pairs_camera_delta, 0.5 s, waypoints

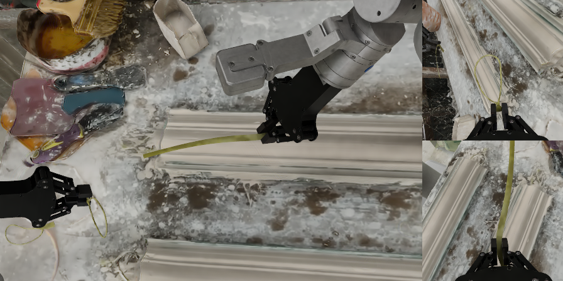R 74 -11 743, -43 51 74, -34 -86 38, 7. L -176 75 793, 90 -2 44, -27 77 57, 8. Camera 866, -20 -33 -92

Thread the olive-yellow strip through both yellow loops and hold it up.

R: position x=+0 y=+1 z=+0 rotation rx=+0.0 ry=+0.1 rz=+0.0 grip=-4 | L: position x=+11 y=-2 z=-3 rotation rx=-16.7 ry=+9.4 rz=-11.1 grip=-4
